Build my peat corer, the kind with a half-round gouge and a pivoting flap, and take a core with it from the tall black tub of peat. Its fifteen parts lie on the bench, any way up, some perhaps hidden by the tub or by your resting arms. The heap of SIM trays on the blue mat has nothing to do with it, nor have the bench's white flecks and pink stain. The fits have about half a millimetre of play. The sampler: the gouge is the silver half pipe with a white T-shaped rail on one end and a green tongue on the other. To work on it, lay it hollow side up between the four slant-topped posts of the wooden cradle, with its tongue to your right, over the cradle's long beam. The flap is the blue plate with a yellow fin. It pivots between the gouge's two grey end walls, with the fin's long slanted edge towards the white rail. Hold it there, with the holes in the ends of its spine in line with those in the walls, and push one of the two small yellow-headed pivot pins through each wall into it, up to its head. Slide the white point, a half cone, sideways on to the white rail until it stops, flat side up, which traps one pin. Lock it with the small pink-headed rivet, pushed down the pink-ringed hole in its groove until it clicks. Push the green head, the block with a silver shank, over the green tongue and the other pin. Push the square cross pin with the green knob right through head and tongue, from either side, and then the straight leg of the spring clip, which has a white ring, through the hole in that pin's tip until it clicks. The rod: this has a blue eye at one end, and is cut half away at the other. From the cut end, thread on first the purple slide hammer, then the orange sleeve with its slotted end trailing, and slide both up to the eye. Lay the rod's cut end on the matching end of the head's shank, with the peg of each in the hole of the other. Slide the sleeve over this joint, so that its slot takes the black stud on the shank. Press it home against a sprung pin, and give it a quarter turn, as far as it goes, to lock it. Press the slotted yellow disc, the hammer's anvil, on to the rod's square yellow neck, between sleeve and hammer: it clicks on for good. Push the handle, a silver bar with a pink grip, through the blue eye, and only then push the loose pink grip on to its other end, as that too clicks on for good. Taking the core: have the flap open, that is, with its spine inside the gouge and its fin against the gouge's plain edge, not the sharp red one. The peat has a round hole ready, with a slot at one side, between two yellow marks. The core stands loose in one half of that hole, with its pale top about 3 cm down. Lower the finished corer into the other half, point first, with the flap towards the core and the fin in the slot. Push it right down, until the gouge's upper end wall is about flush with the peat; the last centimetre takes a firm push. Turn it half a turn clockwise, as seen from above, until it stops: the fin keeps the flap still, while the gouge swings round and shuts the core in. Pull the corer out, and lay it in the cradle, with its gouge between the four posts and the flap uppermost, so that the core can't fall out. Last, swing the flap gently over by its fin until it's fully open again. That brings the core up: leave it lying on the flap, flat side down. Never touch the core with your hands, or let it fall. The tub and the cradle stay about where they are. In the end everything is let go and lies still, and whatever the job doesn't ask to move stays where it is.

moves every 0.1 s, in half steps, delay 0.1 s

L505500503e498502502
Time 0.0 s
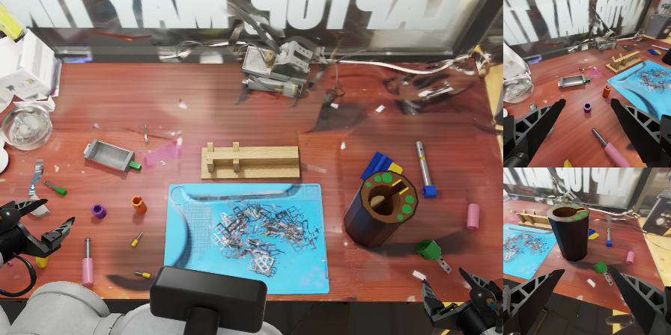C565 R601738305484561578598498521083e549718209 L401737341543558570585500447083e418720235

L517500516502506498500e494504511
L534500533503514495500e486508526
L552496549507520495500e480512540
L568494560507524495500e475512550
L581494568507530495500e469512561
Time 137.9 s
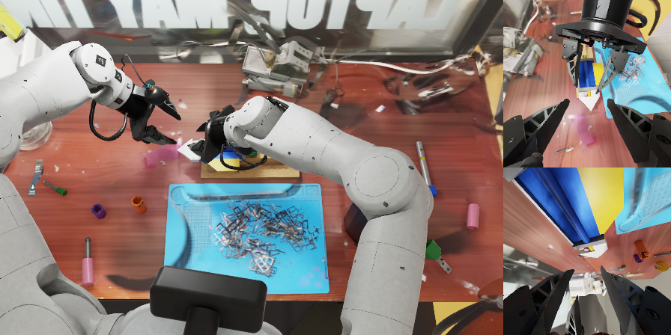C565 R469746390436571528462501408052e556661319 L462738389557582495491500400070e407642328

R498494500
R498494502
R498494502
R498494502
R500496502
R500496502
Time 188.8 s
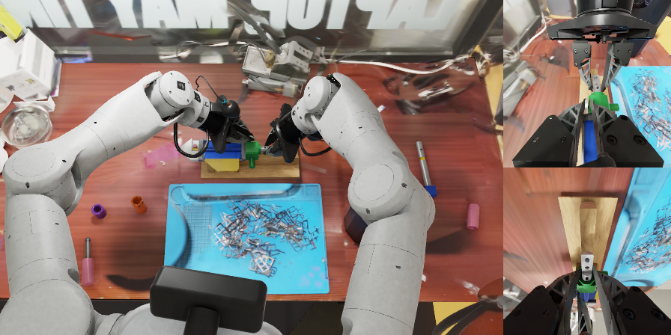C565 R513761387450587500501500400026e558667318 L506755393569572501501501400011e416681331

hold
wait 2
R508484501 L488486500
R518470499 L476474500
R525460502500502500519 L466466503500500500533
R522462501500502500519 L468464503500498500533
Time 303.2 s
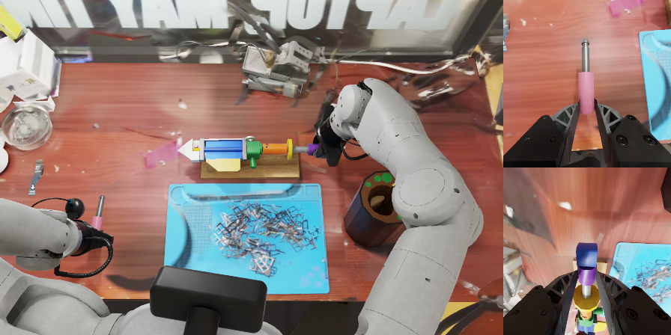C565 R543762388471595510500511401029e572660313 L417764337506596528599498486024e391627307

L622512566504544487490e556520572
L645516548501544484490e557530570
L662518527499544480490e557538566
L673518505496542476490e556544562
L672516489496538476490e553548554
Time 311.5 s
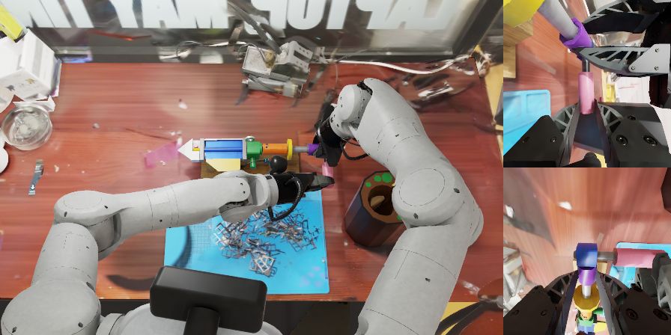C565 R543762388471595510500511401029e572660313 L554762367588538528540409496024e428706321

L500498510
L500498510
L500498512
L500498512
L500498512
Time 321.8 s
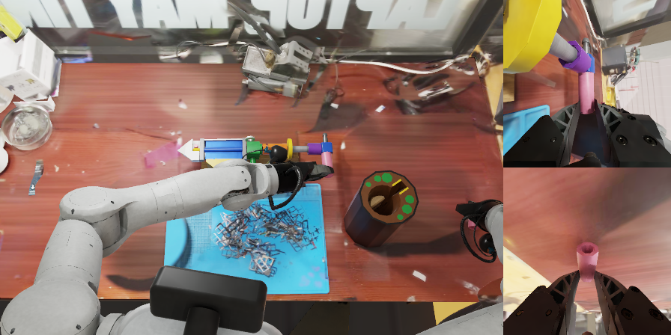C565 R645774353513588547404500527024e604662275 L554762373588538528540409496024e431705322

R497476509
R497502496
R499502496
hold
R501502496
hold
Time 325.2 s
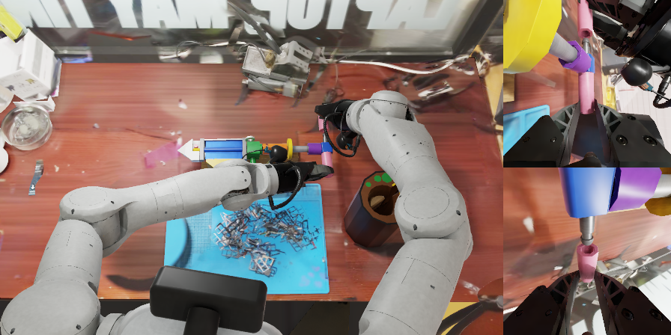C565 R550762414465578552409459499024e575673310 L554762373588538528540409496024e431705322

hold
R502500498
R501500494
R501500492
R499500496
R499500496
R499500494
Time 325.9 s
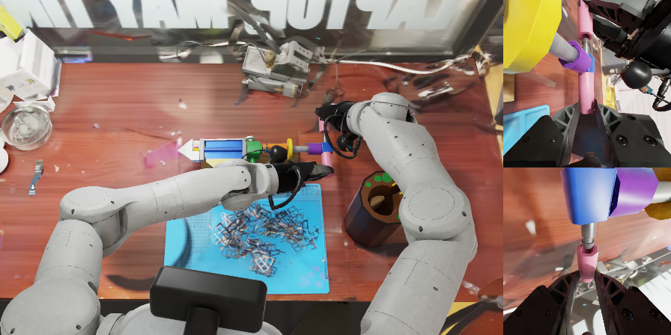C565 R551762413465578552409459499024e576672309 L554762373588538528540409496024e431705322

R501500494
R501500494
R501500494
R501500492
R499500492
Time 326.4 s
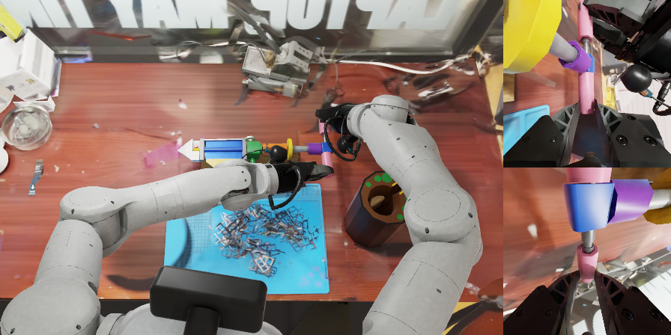C565 R551762411465578552409459499024e578672308 L554762373588538528540409496024e431705322

R501500492
R499500494
R501502492
R501502492
R500502490
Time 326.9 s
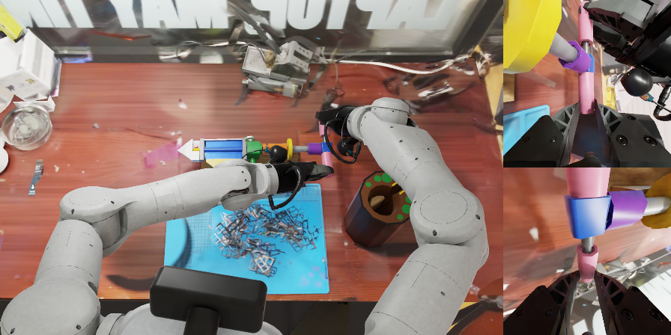C565 R551762410465577553409459499024e580671307 L554762373588538528540409496024e431705322

R501500492
R501502492
R501502492
R500502490
R500500490
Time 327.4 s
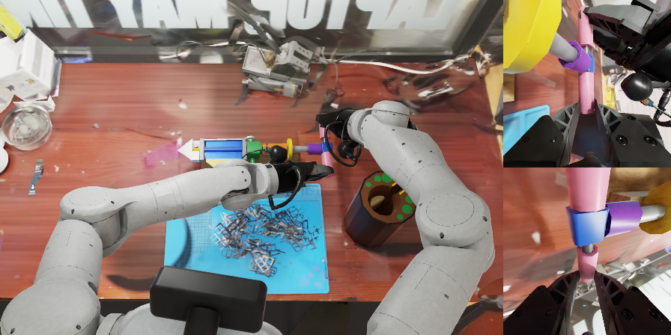C565 R551762408465577553409459499024e582670305 L554762373588538528540409496024e431705322

R500502490
R501502492
R501502492
R500502490
R500502490
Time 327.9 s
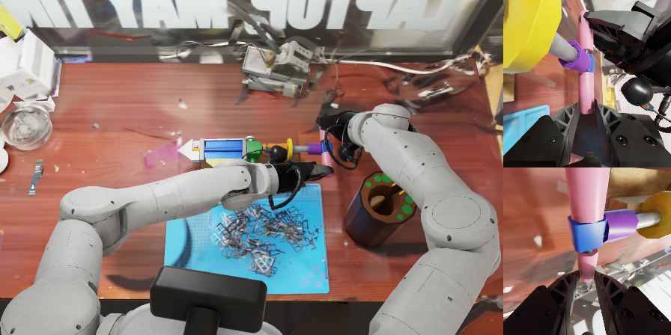C565 R551762406465577553409459499024e583670304 L554762373588538528540409496024e431705322

R498502490
R498502490
R500504490
R500504490
R500506490498498500490
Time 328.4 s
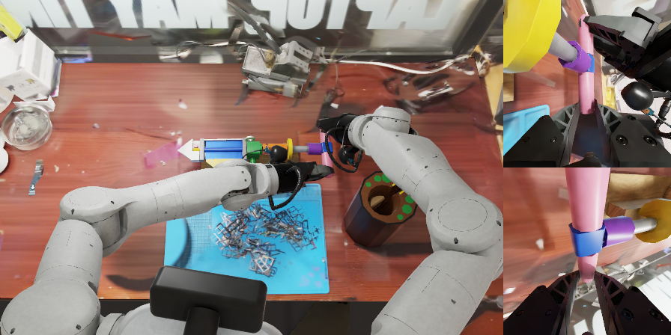C565 R551762405465577553409459499024e585669303 L554762373588538528540409496024e431705322

R500506490
R500508488
R500508488
R500508490
R499508492 L499500504
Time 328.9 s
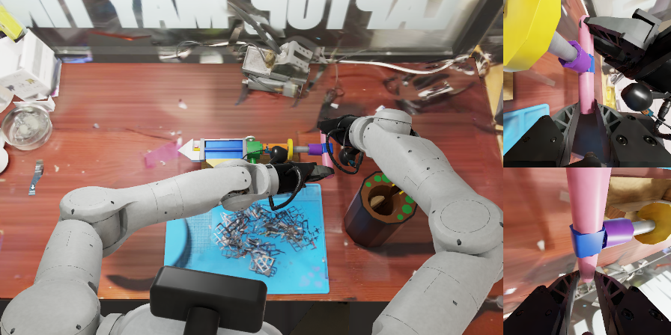C565 R551762404464577553409459498024e585669303 L554762373588538527540409496024e431705322

R499508492 L497500505
R499508492 L497500505
R499508492 L499500504
R499506492 L499500504
R499506492 L499500504
R499506494 L497500505
R498504498 L497500505
R498502500 L499500504
R498500502 L497500505
R499498504 L499500504
R497498507
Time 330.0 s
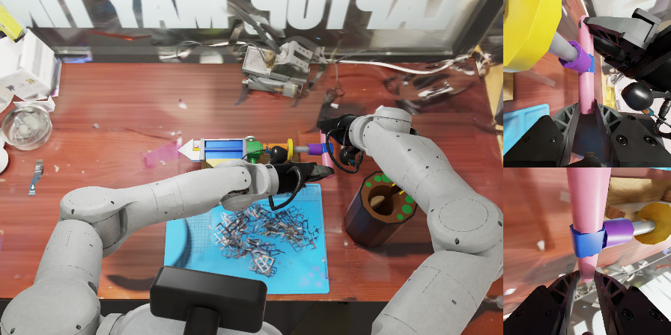C565 R551762404464578552409459498024e585669303 L554762373588538527540409496024e431705322

R497496509502500500490
R499496508
R499496508
R500494510
R500492512502500502490
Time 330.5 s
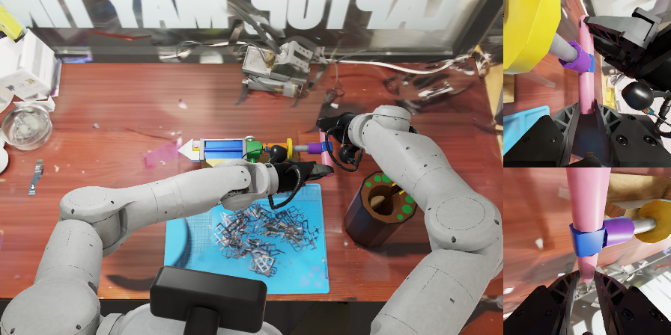C565 R550762405464578552409459498024e584669304 L554762374588538528540409496024e430705322

R500492510
R501494508 L501500494
R501494508 L501500494
R501494508 L501500496
R501494508 L501500496
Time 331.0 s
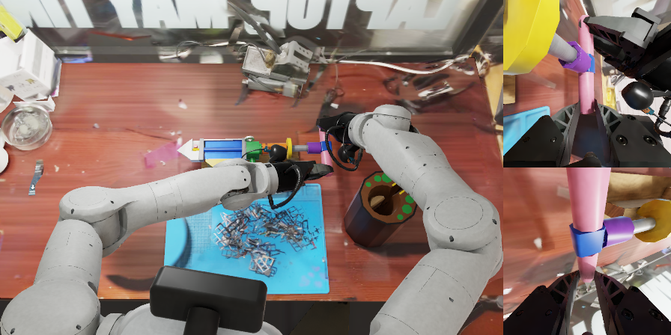C565 R550762405464577552409459498024e584669304 L554762374588538529541409496024e430705322

R501494508 L501500496
R501494508 L501500496
R501494508 L501500496
R501496504 L502500498
R500500500500500500490 L500502500
R500500500500500500514 L502502500500502500521
R500500500500500500511 L502500500500502500521
R500498502500500500508 L502500500500500500517
hold
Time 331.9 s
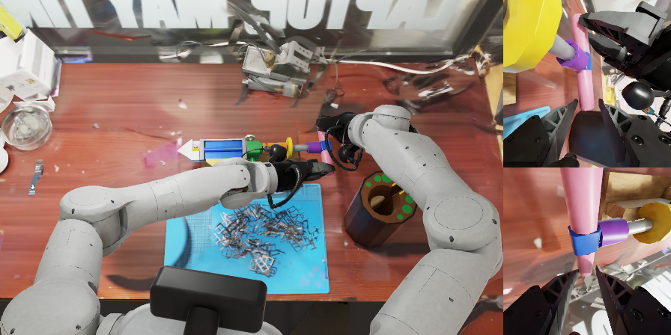C565 R550762405464577552409459498034e584669304 L554762374588538527540409496042e431705322

hold
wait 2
R501490496
R505478491
R510474488
R509476491
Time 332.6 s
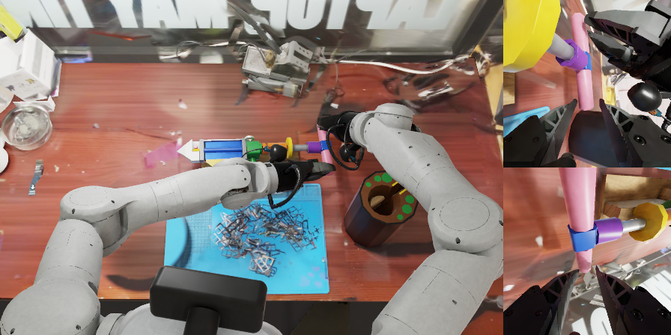C565 R551758404464577552409459498034e586667303 L554762374588538528540409496044e431705322

R507480491
R507482491
R507486491
R505488493500500500489
R505488493500500500489
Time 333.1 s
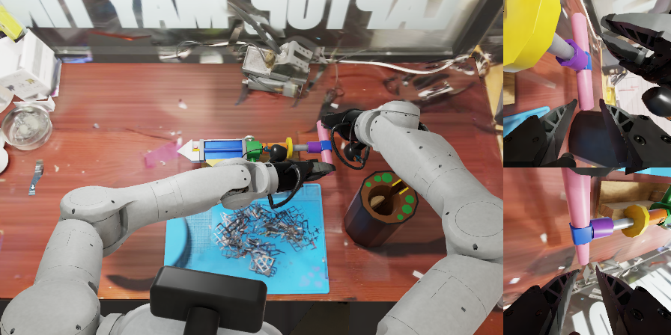C565 R552753403463577552409459497029e589664300 L554762374588538528540409496044e431705322

R505488493500500500494
R505490493
R505492493
R505492493
R505492495
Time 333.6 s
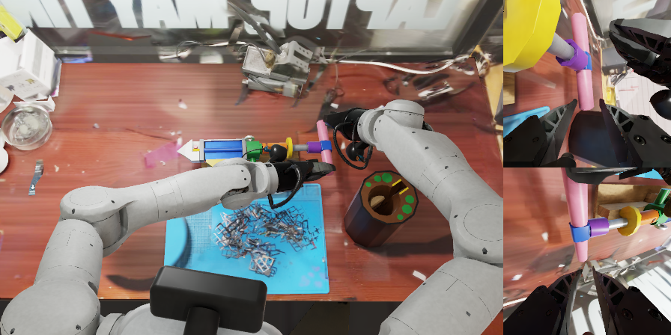C565 R553751402463577552409459497023e590662299 L554762374588538528540409496044e431705322

R505494495
R505496495
R505496495
R503496495
R503494495
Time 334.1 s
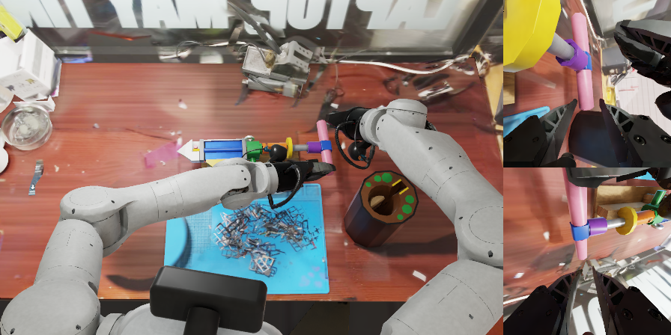C565 R553749401463577552409459497023e591661297 L554762374588538528540409496044e431705322

R503494495
R505494495
R505496495
R503496495
R503496495
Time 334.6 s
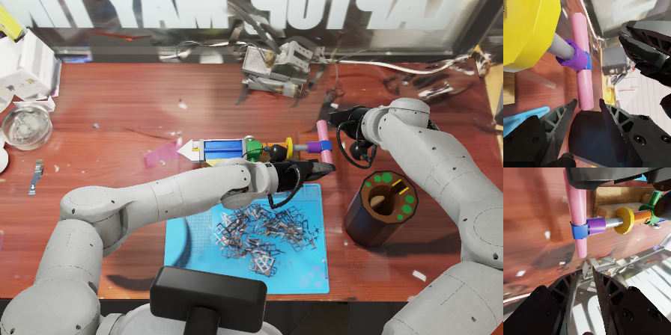C565 R554747400463577552409459497023e592660297 L554762374588538528540409496044e431705322

R503496495
R503498495
R504500497
hold
hold
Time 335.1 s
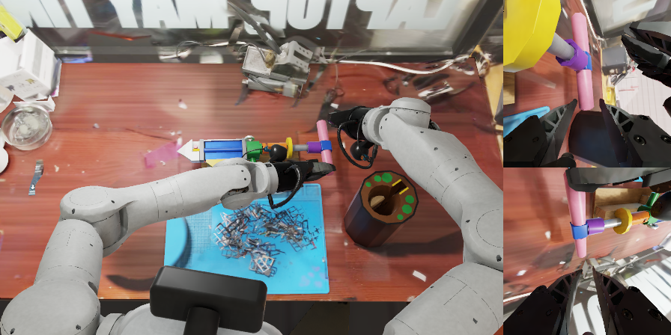C565 R554746400463577552409459497023e592660296 L554762374588538528540409496044e429705322

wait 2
L487496496e484498499
L460484488e452498491
L435478486e427496483
L440480491e437494484
L469490497e468496491
L490498502
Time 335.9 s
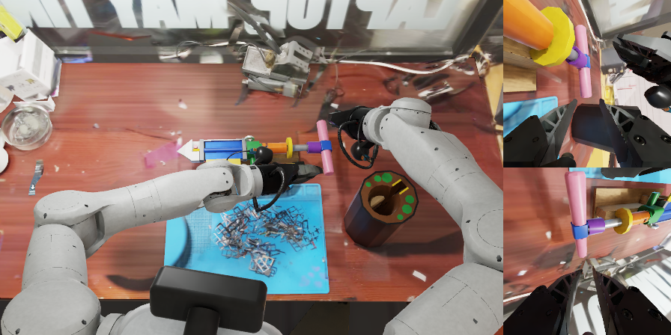C565 R554746400463577552409459497023e592660296 L544758370588538527540409496044e420704320

L496500503
L496500503
L497500505
L497500505
L498500502
L498498502
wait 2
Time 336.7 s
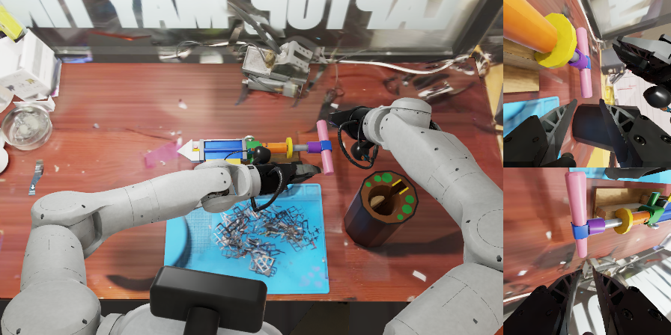C565 R554747400463577552409459497023e592660296 L544758371588538528540409496044e419704320

hold
hold
L500500500500500500478
L500500500500500500478
L500500500500500500488
hold
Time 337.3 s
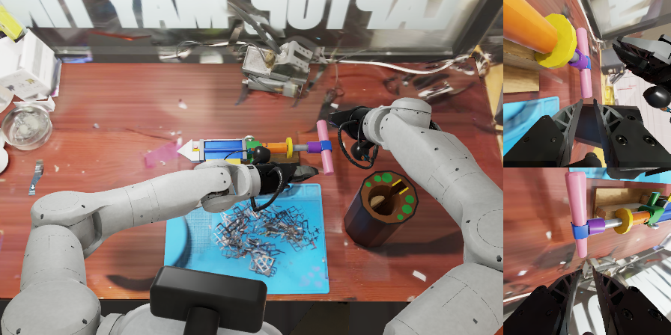C565 R554747400463577552409459497023e592660296 L544758371588538528540409496023e419704320

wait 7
L501502494503504504500e500496502
L502508475512512514500e498486510
L499516456522524527500e495474519
L489524443534534539500e494460527
L469530446546540549500e491446532
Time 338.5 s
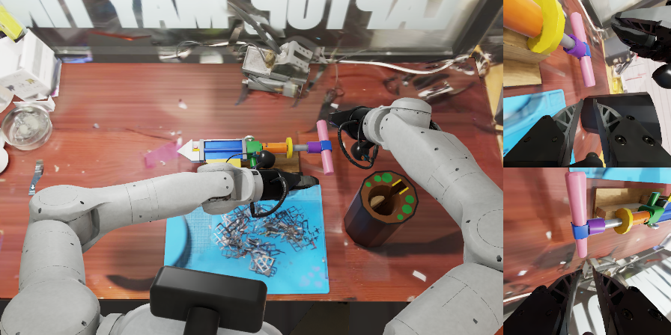C565 R554747400463577552409459497023e592660296 L543762362584550521554420475023e418699323

L446534454553542556500e487436534
L425528473562542557500e485428533
L408516494570540558500e482420529
L399496516571536554500e482418525
L401474528570532548500e479418520
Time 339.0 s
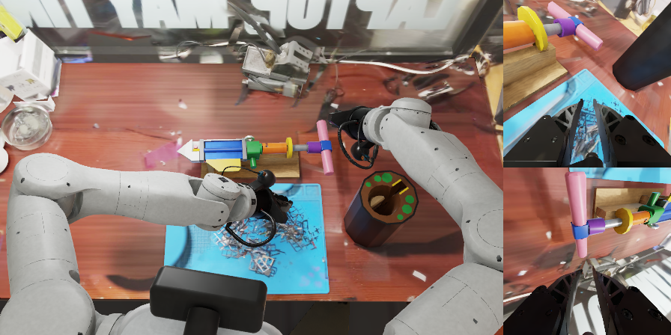C565 R554747400463577552409459497023e592660296 L523768357558575532562484423023e414682330

L407456537569528540500e479420511
L420444531564524533500e481426507
L435436526557520526500e482436501
L452438518545516517500e484448499
L468450513532510509500e488460498
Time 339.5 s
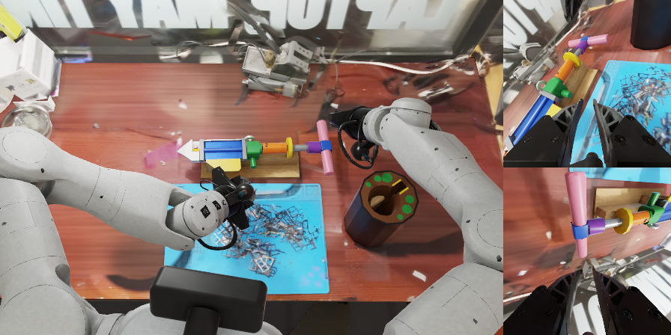C565 R554747400463577552409459497023e592660296 L504755364548563561542544421023e410666332

L481470507519506505500e493476497
L492488503509502503500e496490499
L496498501
hold
hold
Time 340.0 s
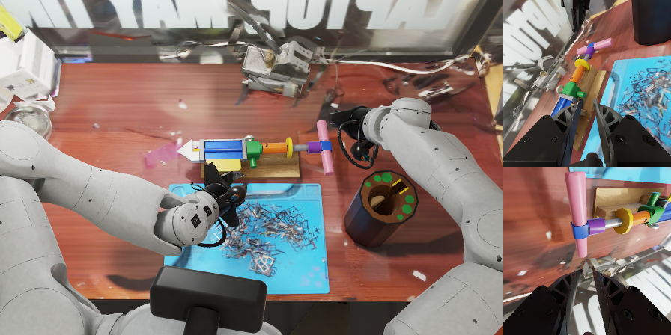C565 R554747400463577552409459497023e592660296 L502751365548559565539552424023e409663332

hold
L489508506507502505500e500502500
L463524520523506521500e507512503
L436540532542510536500e513524504
L433538527555516542500e519534507
L445528513557522542500e521536505
L469518495550524533500e519532503
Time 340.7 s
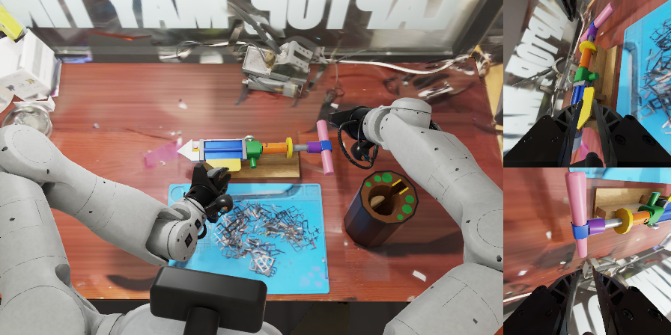C565 R554747400463577552409459497023e592660296 L489755372542542581510586450023e411667333

L486510490531518519500e512522502
L496510490509508509500e506508501
L500504498
hold
hold
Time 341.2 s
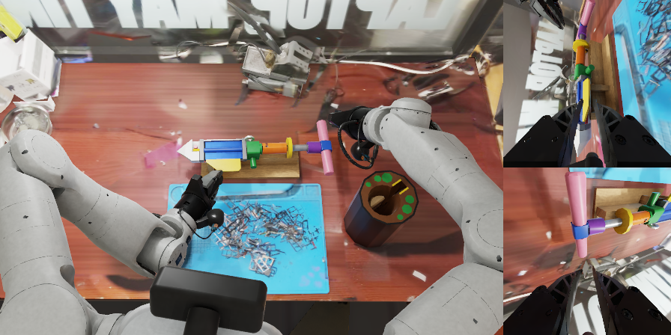C565 R554747400463577552409459497023e592660296 L487757371545534583499593462023e414671333

hold
L505506509
L511510519
L514510522
L516510522500502498500
L511496517496502499500
L507480509492502499500
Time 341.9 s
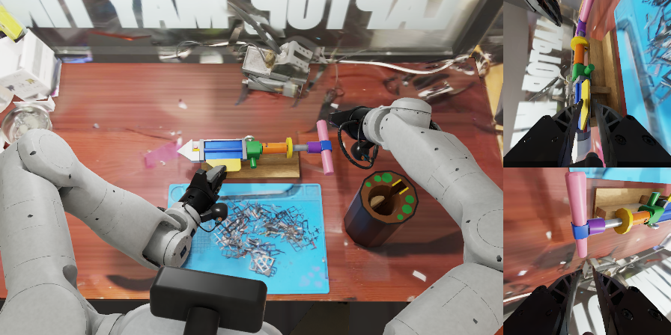C565 R554747400463577552409459497023e592660296 L489759375546536581499592461023e415668334

L503472508480500499500
L500472510469498499500
L500466516467498497500
L499466518467498497500
L499466522467498497500
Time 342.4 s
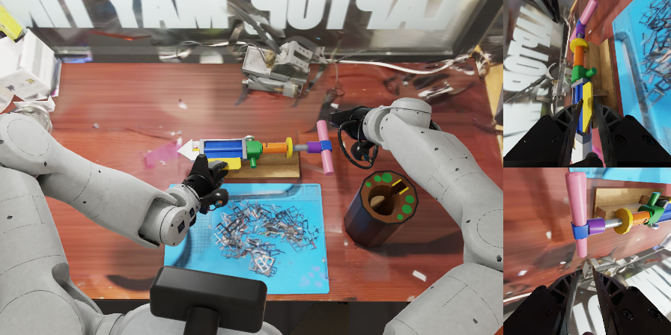C565 R554747400463577552409459497023e592660296 L490755376546557568499577436023e411655333

L500466524467498497500
L500466528467496497500
L501468530467496497500
L501470532467498497500
L500472536467498497500
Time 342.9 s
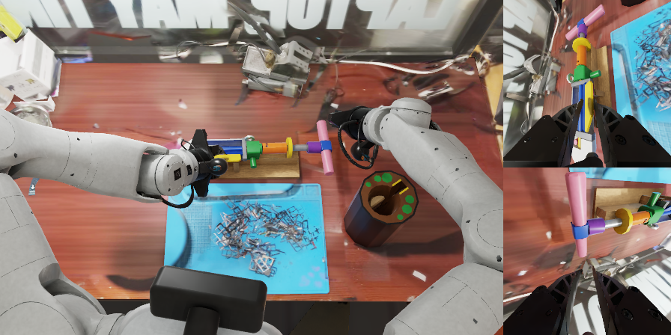C565 R554747400463577552409459497023e592660296 L490750380546577545501550413023e408644330

L500476538469498497500
L502480536471498498500
L502488524484498499500
L504490526486500498500
L501496522478500499500
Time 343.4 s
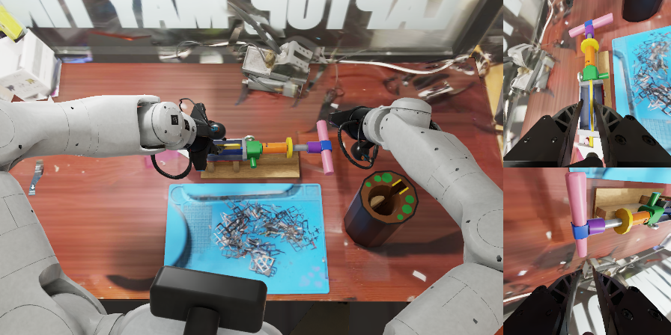C565 R554747400463577552409459497023e592660296 L489747386547584527503529404023e410641330

L502494524488498500500
L501500522492500499500
L501504522488500498500
L501502520492500499500
L503506518
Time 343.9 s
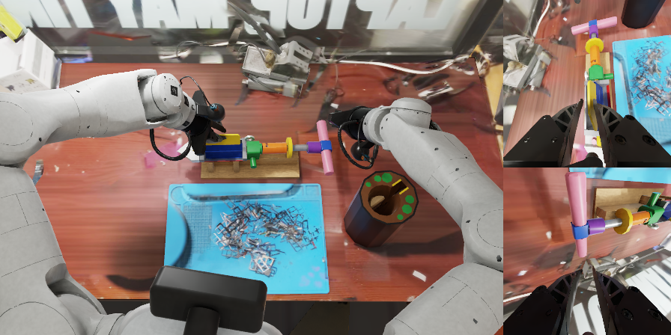C565 R554747400463577552409459497023e592660296 L489746392547587516504517401023e415643333

L501510522498500498500
L500508516
L500510514
L502512516
L503516518
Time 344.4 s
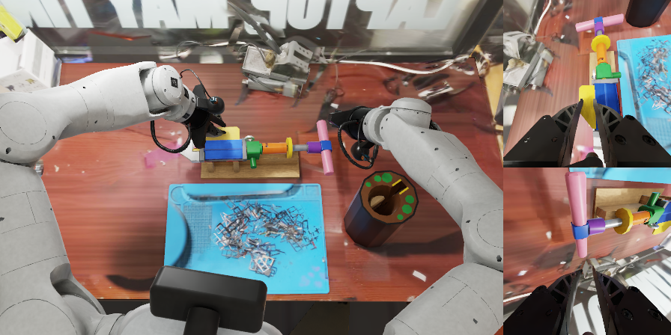C565 R554747400463577552409459497023e592660296 L489748397547587516504516401023e418646334

L502518514
L502518512
L502518512
L502518510
L501520508
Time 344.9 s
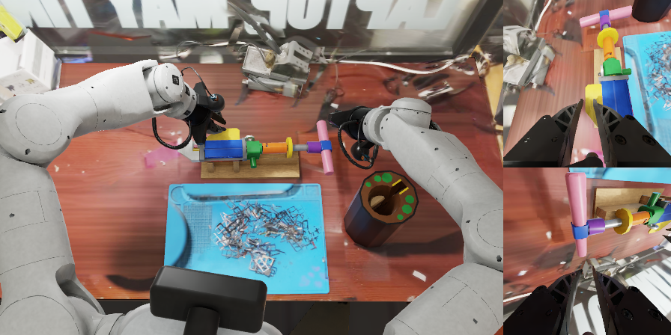C565 R554747400463577552409459497023e592660296 L489752400547587516504516401023e421649336

L494506503
L488490500
L475462496
L467444493
L471446496500500500519
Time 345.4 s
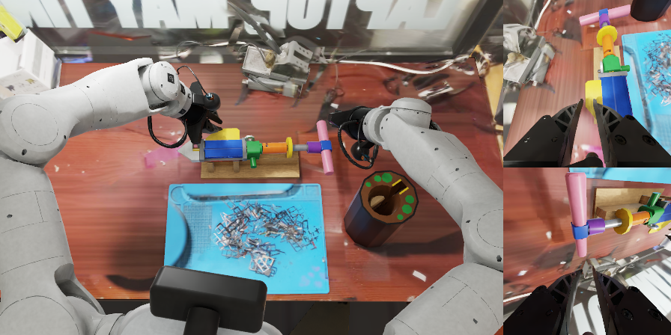C565 R554747400463577552409459497023e592660296 L485748399547587515503515401023e419648335

L478458499500500500519
L488478500502500500511
L494492501
hold
hold
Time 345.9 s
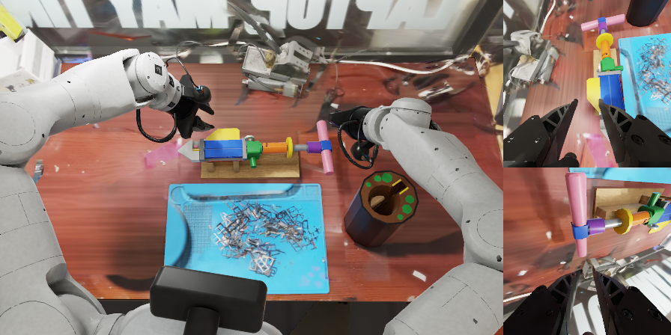C565 R554747400463577552409459497023e593659296 L482743399548587515503516401041e415643332

hold
R502496502e500496500
R511482506505496495500e503486495
R524460512513492492500e507470491
R537440515521488489500e510456484
R549426513524484484500e511446478
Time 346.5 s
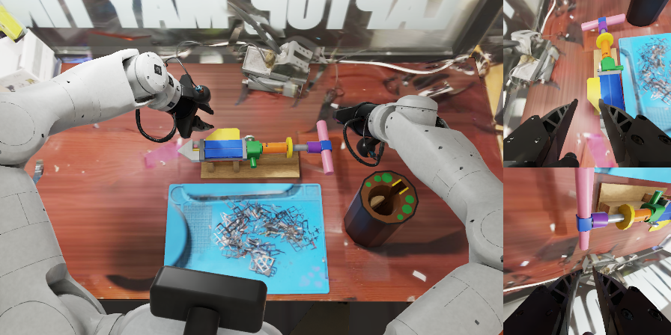C565 R559740402465575556407464489023e593654294 L482743399548587515503516401041e415643332

R556412506526480482500e512438472
R562404496527478480500e512432462
R566400480525474478500e513430453
R567404461523470478500e512430446
R568408443521468479500e510434436
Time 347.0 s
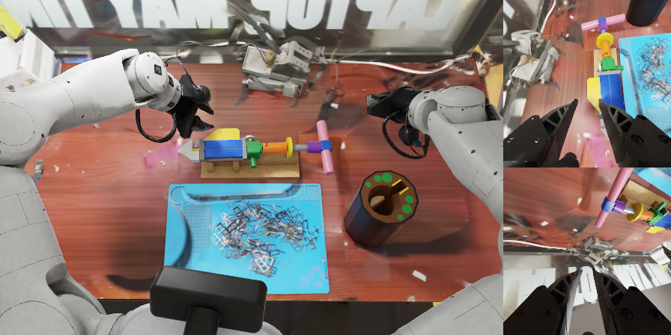C565 R575716399463567565409487461023e596639283 L482743399548587515503516401041e415643332

R567422421515468479500e509440428
R560434406509468480500e508448424
R555450388503468483500e508456420
R548464377500468486500e506466420
R540478370496468488500e504476420
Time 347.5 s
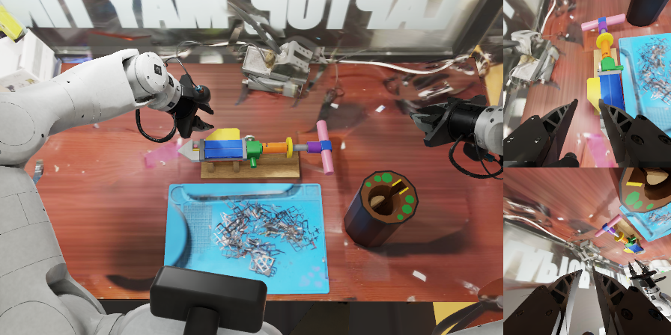C565 R589702372455569556425504434023e598627265 L482743399548587515503516401041e415643332

R530490370495470493500e504484424
R525500373493472495500e503492431
R516506380491474495500e503498439
R510508397491478497500e502502447
R505508414492482499500e502504459
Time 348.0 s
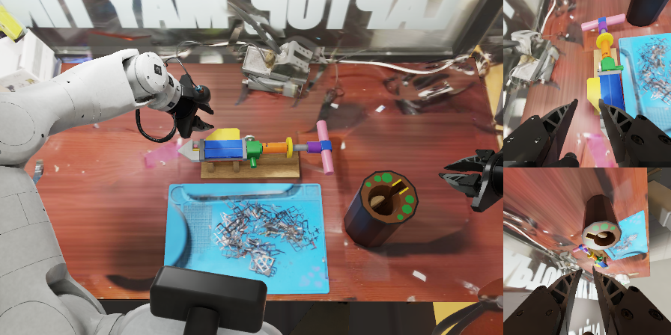C565 R595702340447576538444503417023e599624250 L482743399548587515503516401041e415643332

R502508437494488501500e501504469
R500504464498492500500e499502482
R498502486e501502494
R497500496
hold
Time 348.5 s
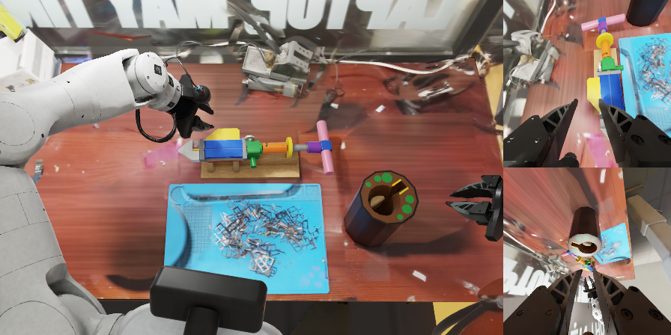C565 R596703332445577533449501414023e600625244 L482743399548587515503516401041e415643333

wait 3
L509498503500498502500e507498503
L531500507502492502500e521496507
L567500512507488503500e543494514
L588504507509486507500e561492517
L603508496509486509500e575492517
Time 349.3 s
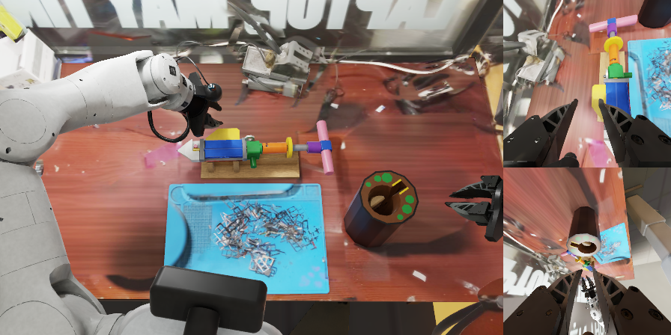C565 R596703332445577533450500414023e600625244 L489743402544587523511520403041e421642334

L602516482510486515500e585492515
L594522469511486521500e593494510
L584526453512490524500e594496506
L570526443510494527500e591498500
L555524437508496527500e584502495
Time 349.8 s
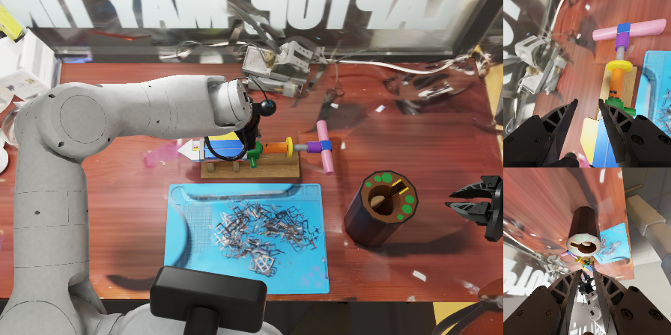C565 R596703332445577533450500414023e600625244 L511748396521589539521535409041e442640336

L539520441510500527500e572502493
L528516449507502521500e555502491
L519510465502502512500e534502495
L510506484e514502498
L503504495
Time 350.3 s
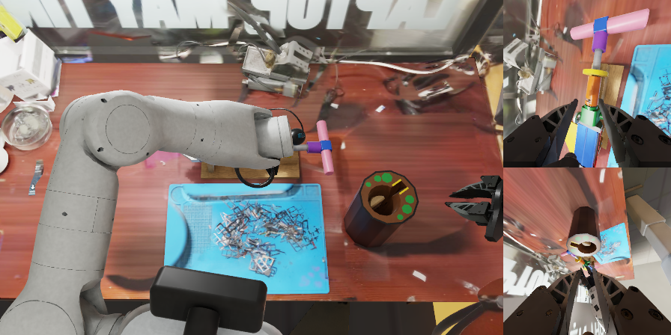C565 R596703332445577533450500414023e600625244 L516750387507589545515543411041e455641335

L502502498
L501502496
L501502496
hold
L500506498503500504500e506504499
L496516501512502510500e520514499
L496526501519504517500e536524496
L495534493524504523500e546534495
